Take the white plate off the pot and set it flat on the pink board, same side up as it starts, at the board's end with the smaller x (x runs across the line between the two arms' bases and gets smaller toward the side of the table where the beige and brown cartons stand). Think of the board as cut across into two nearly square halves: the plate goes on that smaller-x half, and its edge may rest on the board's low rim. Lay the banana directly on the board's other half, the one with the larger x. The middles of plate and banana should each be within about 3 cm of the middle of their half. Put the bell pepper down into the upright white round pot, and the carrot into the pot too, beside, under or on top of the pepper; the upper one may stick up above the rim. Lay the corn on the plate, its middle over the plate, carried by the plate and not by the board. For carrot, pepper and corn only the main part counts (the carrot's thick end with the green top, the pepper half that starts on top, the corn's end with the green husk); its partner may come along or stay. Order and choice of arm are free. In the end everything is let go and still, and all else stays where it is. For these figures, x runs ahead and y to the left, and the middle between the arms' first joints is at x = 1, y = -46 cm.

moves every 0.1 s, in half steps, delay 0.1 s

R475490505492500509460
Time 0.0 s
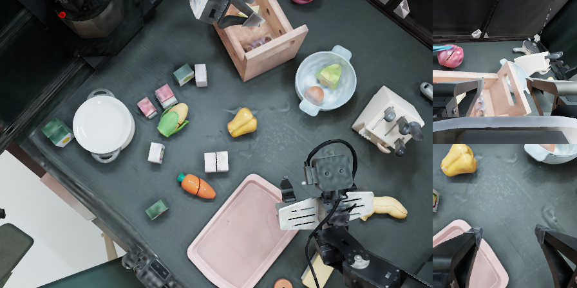C583 R540662256489578562599501517063 L520642325590541487489551585063

R454478511482502518460
R429474522477504528462
R414476526478506532481
R430484520484504524493
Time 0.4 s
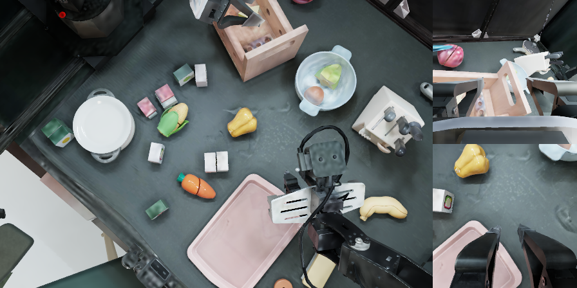C583 R532661258481583552598513515014 L520642325590541487489551585063

R429484519485502526500
R418484521481504530500
R430484520485504526500
R430484520487506527500
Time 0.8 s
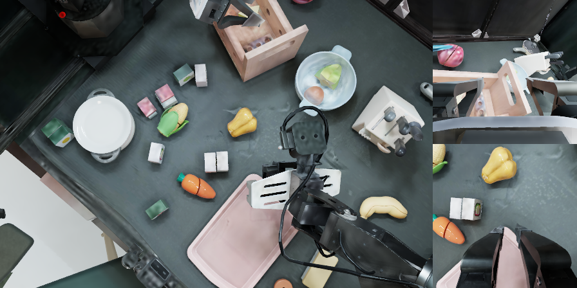C583 R523661260472585544596525512013 L520642325590541487489551585063

R419482522485504531500
R432480522489502528500
R429476524489506530500
R416476525486506536500
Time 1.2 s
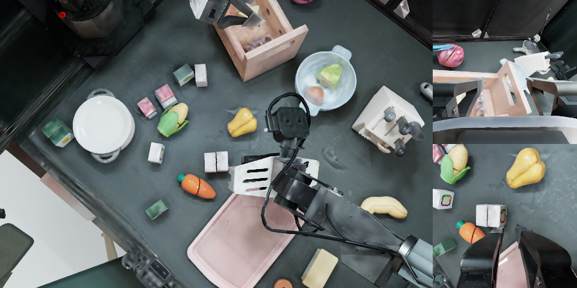C583 R512661263460584536591541506013 L520642325590541487489551585063

R430474523489504530500
R427474523490506532500
R418472528489506539500
R430474523492504531500
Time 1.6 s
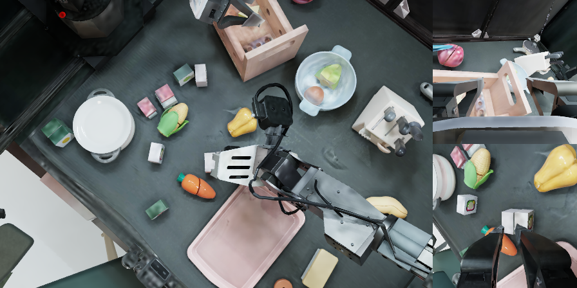C583 R502661265449581530585553501013 L520642325590541487489551585063

R430470526490508535500
R420468529490506540500
R433470526492506533500
R436470526492510533500
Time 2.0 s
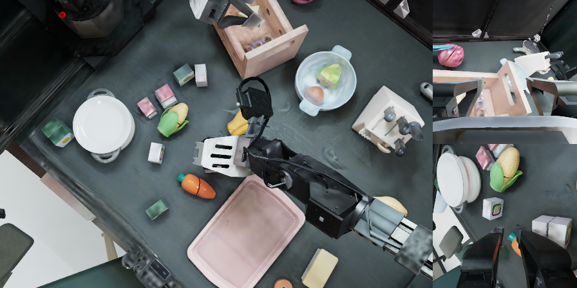C583 R489661268435572525573568495013 L520642325590541487489551585063

R437470525493506532500
R439470524493506532500
R452468520494506526500
R459472517495506522500
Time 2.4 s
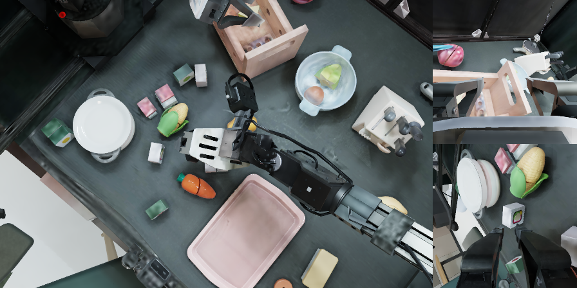C583 R481661270426563523562578490013 L520642325590541487489551585063

R462470517498504520500
R465474514500502518500
R468472512502500517500
R471470512500500516500
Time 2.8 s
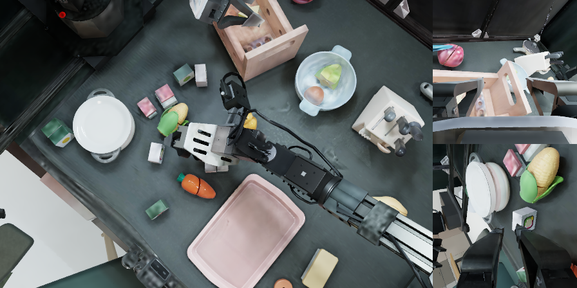C583 R477662272422558523557581488013 L520642325590541487489551585063

R472470513500502516500
R474472512502502514500
R475470511503500513500
R481470508503500510500
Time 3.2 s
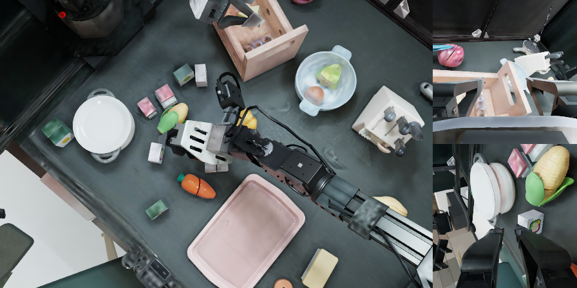C583 R474663273419554523552584486013 L520642325590541487489551585063

R485468507504500507500
R487468506504500507500
R488466508504500507500
R489468509505500506500
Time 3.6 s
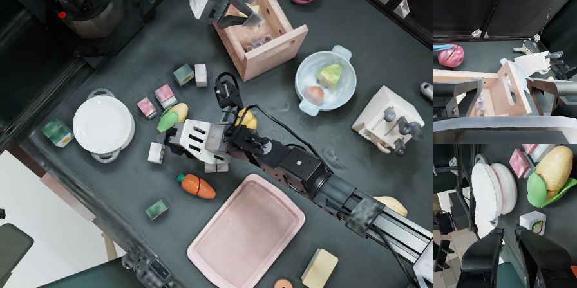C583 R474663273418553523551585485013 L520642325590541487489551585063

R487468506505498506500
R488468508505498506500
R490468506505500506500
R490468506505500506500
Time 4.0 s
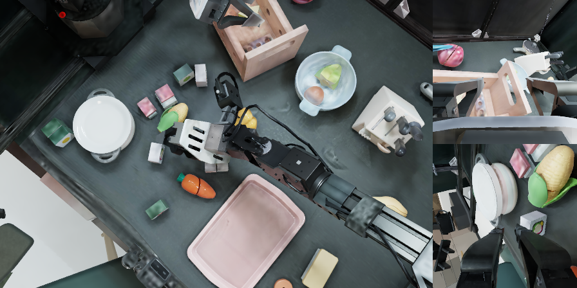C583 R473662273418553523551585485013 L520642325590541487489551585063

R490470506504500505500
R490466506504498505500
R488466505505498506500
R490466506505500506500
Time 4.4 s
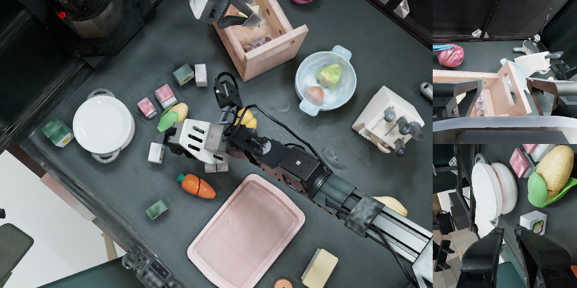C583 R473663273418553522551585485013 L520642325590541487489551585063

R490466506505500506500
R488468505505500506500
R490466506505500506500
R472474511504500505500
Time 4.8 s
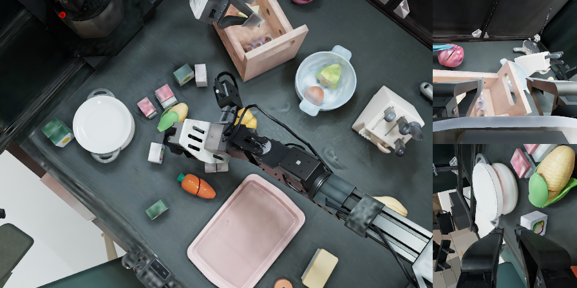C583 R473662273418553523551585485013 L520642325590541487489551585063

R455476515505500506500
R458476512505498506500
R457476505505496506500
R457476502505496506500
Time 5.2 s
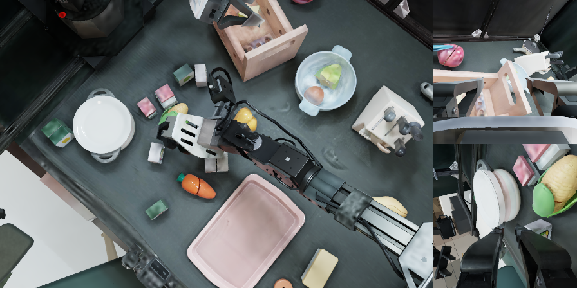C583 R470664276419553524551585484013 L520642325590541487489551585063

R456476501505498506500
R462474501505498506500
R469468500505498506500
R472468501505498506500
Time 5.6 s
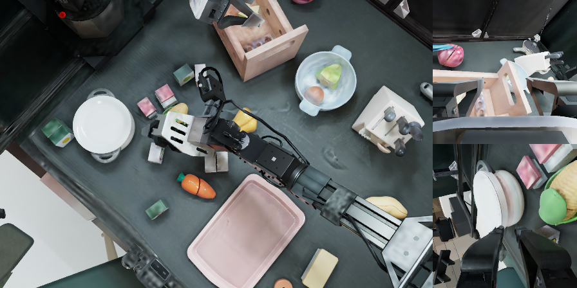C583 R466665277418553523551585484013 L520642325590541487489551585063

R470468502505498506500
R469474500505498506500
R467472499505496506500
R472470498505496506500
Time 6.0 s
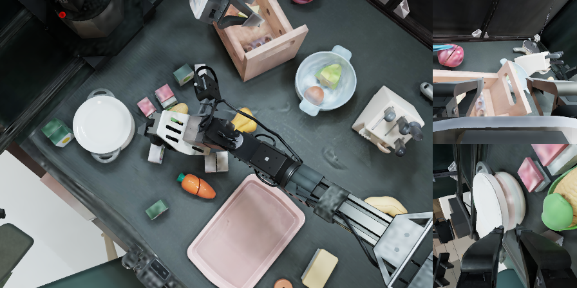C583 R464667278419553523551585484013 L520642325590541487489551585063

R477466498505498506500
R482462497505498506500
R480462496505498506500
R480462496505498506500
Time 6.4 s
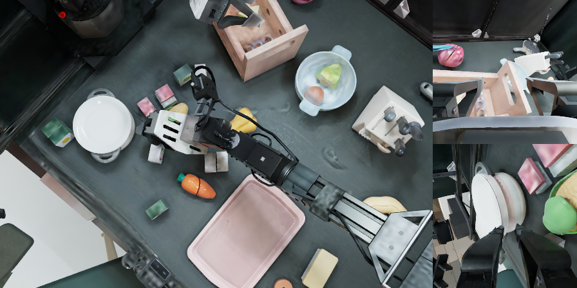C583 R463667278419553523551585485013 L520642325590541487489551585063

R482464497504498507500
R482464494504498507500
R481462493505498506500
R483462496505496506500
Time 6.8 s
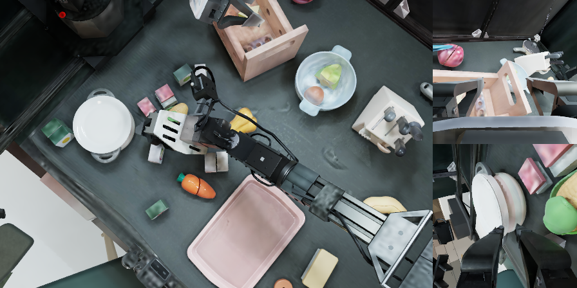C583 R463667278419553523551585484013 L520642325590541487489551585063

R482464494505498506500
R483462496505498506500
R483460496505498506500
R482462497505498506500
R482460497505498506500
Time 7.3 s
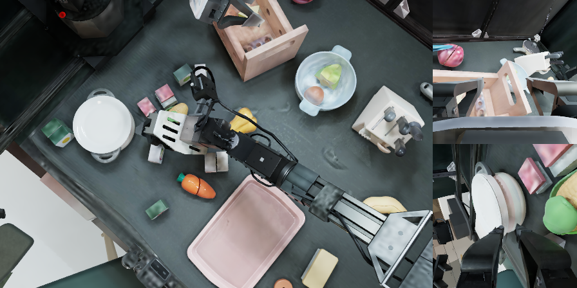C583 R463667278419553523551585485013 L520642325590541487489551585063

R500500500500500500500
hold
R497494500
R494480500
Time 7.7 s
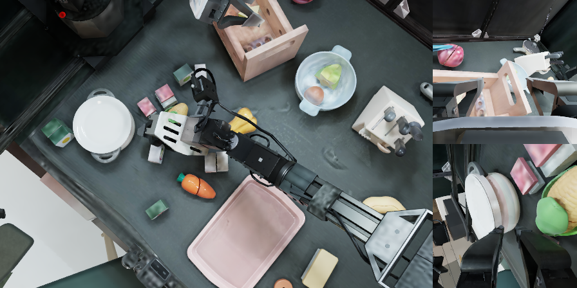C583 R463670277420555523552584484013 L520642325590541487489551585063

R494476500
R494474502
R490468498505498509500
R485456495507496515500
R484450493507496518500
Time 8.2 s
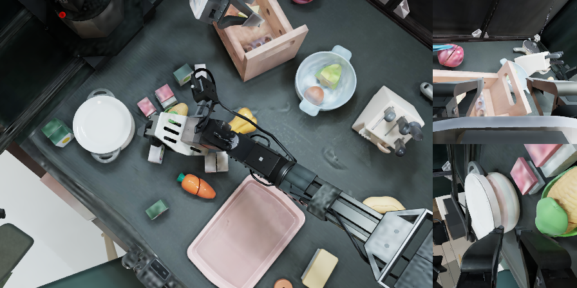C583 R463670277418553523551585486013 L520642325590541487489551585063

R482446492508494519500
R486450496505498515500
R489454499502500511500
R490458498504498507500
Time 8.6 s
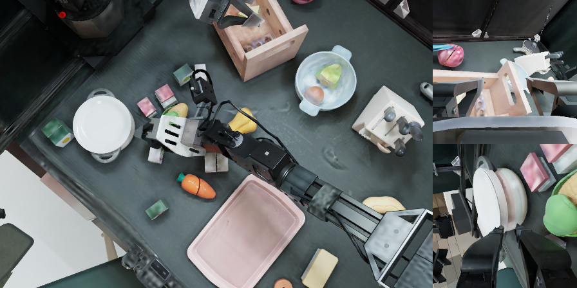C583 R462668277415548523547588488013 L520642325590541487489551585063

R492458499505498506500
R492460499505498506500
R491460502505500506500
R492460499505498506500
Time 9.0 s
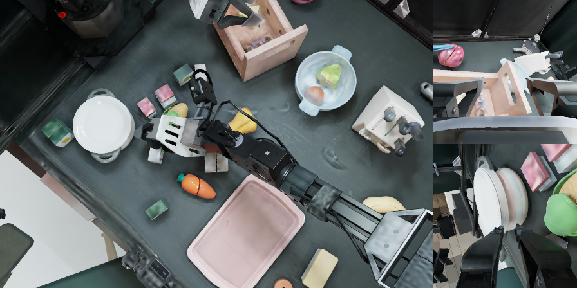C583 R461668276415548522546588488013 L520642325590541487489551585063

R493460501505500506500
R493460501505500506500
R493460501505498506500
R492460499505498506500
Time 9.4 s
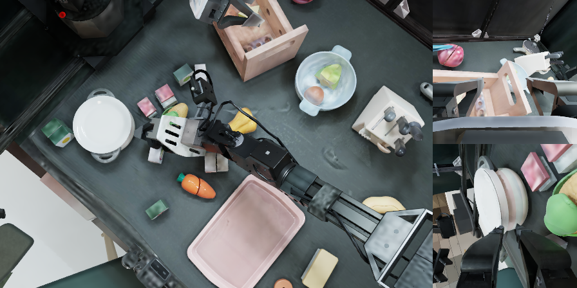C583 R461668276415548523546588488013 L520642325590541487489551585063

R491456502505498506500
R491460502504498505500
R490458501502500506500
R500500500500500500500
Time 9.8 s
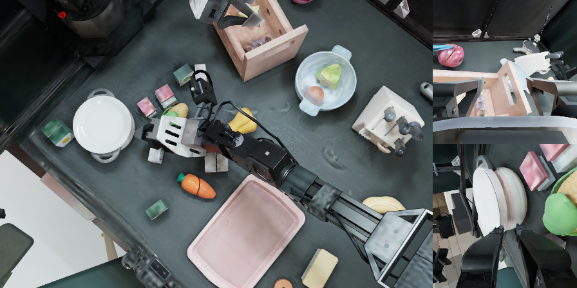C583 R462669276415549522547587488013 L520642325590541487489551585063

R500500500
R499494498
R496486498
R496484498
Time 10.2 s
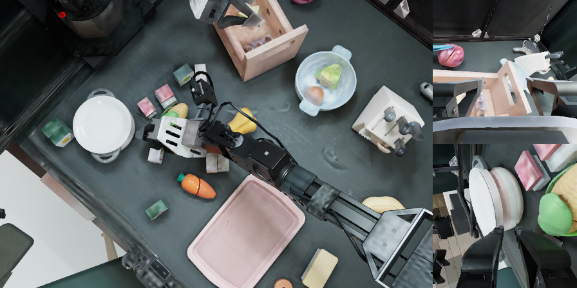C583 R462670276416549522547587487013 L520642325590541487489551585063

R497454500
R496424498
R499394498
R502366499510500505500
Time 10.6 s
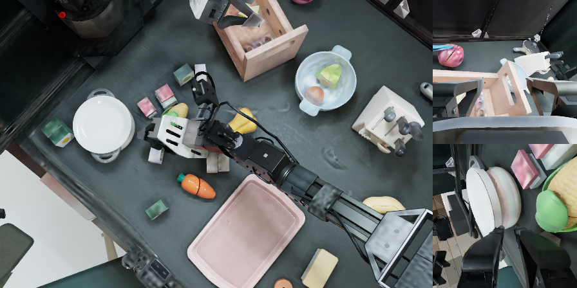C583 R463668276417552521549585484012 L520642325590541487489551585063

R526378488510504505500
R543404476511506506500
R537430479508504506500
R531440481505504506500
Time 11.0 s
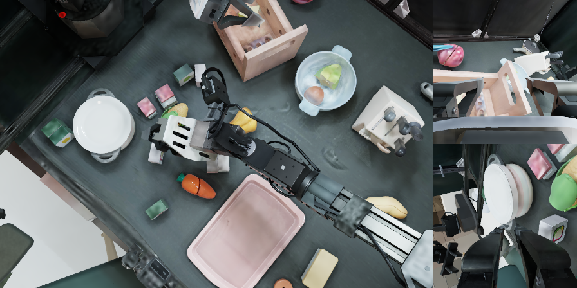C583 R469658273418552525550585485012 L520642325590541487489551585063

R530448482505504506500
R527452482507504508500
R522452486505504509500
R519454489504504507500
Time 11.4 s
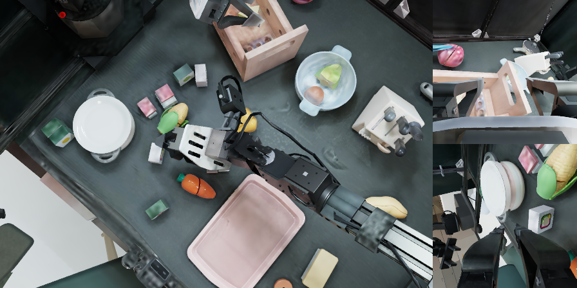C583 R475657271419552527550585485012 L520642325590541487489551585063

R509454492504502507500
R500460494504500507500
R497466500504500507500
R494470500505500506500
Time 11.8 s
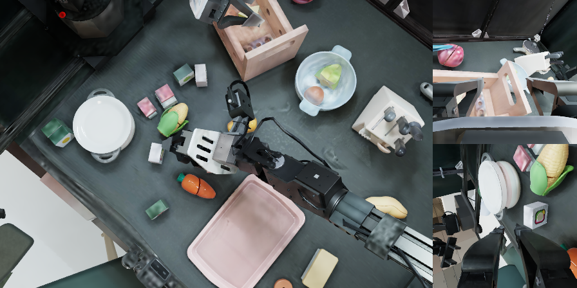C583 R477657269419552528549585483012 L520642325590541487489551585063

R493476498505498506500
R494478500505500506500
R495480497502498506500
R493482495
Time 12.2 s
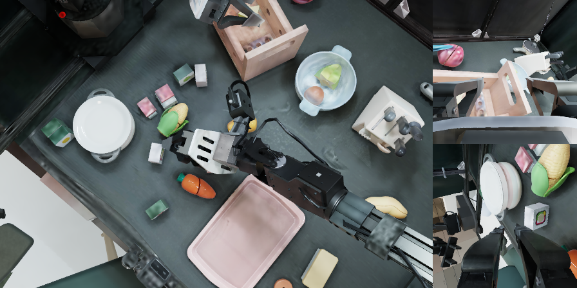C583 R477657270419551529548586485012 L520642325590541487489551585063

R494480500
R496480498
R496482498
R497482500
R496482501
R496482501
R496482501
R494482500
R494482500
R494482500
R494482500
R496482501
R496484498
R496482501
R496484501
R496484501
R497484500
R498486501
R496484501
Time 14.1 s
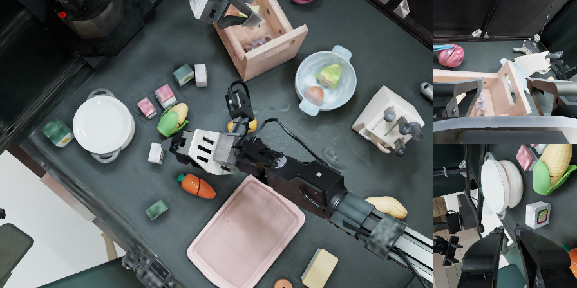C583 R477657269418550528548587484012 L520642325590541487489551585063

R497486500
R497484503
R497486500
R498484501
R498486501
R497486503
R471490512503496503500
R446494523504492505500
R449496520504492505500
R455504518505492503500
R455506518503494503500
